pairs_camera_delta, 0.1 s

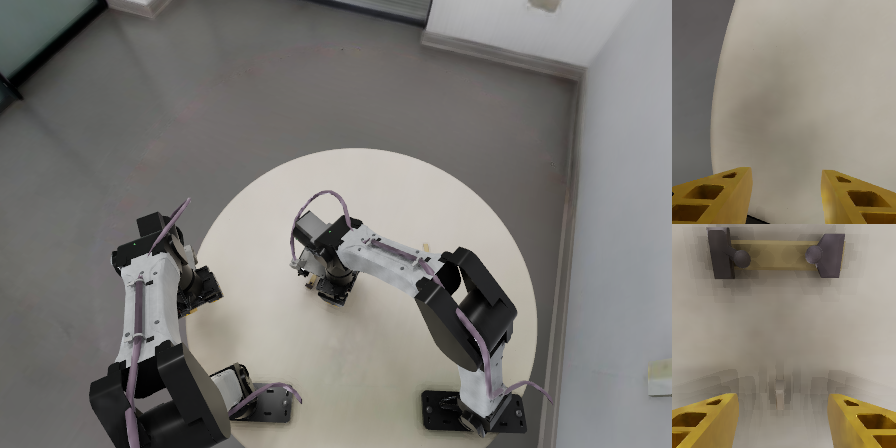R 9 140 840, 1 47 88, 40 -81 43, 45. L -274 159 762, 0 47 88, 88 -42 22, 34. Camera 835, 0 -46 -89

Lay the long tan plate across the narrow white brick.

R: position x=-37 y=-43 z=-32 rotation rx=+2.0 ry=-2.0 rz=+1.1 grip=+26 | L: position x=+0 y=+0 z=+0 grip=+1
